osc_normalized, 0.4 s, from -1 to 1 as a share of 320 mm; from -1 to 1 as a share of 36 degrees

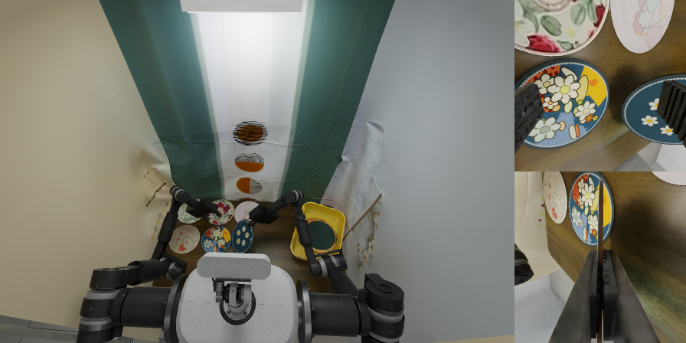R 443 5 157, -17 67 -72, 18 -70 -69, 2. L 497 214 127, 0 -51 -86, 0 -86 51, 80. Camera -109 -58 1276, 63 3 -77, 4 -100 -1

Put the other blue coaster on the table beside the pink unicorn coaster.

[-0.007, 0.007, -0.057, -0.011, 0.011, -0.018, 1.00, 0.000, 0.000, 0.000, 0.000, 0.000, 0.000, -1.00]
